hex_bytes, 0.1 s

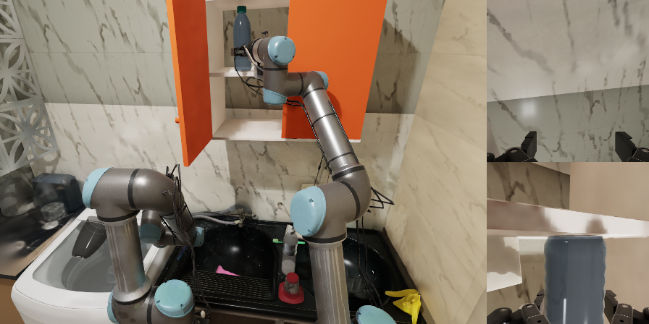R -1 21 1082, -37 2 93, -93 2 -37, 66. L -378 489 1019, -11 -48 87, -99 5 -11, 88. Camera 996, 0 41 91, 100 0 0

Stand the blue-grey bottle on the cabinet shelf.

7C97FE7AD8017D57FE012800800800800800800000
